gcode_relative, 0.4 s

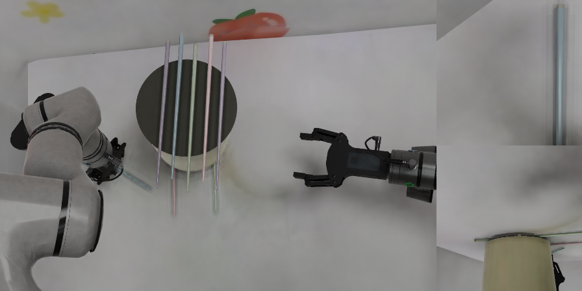R 310 -149 124, 39 85 -36, -91 41 -3, 62. L 390 195 16, 1 0 -100, 72 -69 1, 14. Camera 183 34 902, 22 -5 -97, -22 -98 0

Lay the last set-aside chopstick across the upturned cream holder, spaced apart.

T2 G91 G1 X0.5 Y0.4 Z-3.5 A-0.2 B0.2 C0.0 S0.0
